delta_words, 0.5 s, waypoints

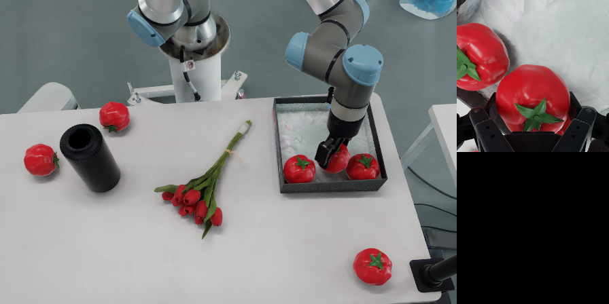R 271 905 475, 1 99 -17, 70 11 70, 79. Camera 973, 1 88 47, 100 -1 0

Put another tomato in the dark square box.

R down 21 away 2 tipaway 0 close 40
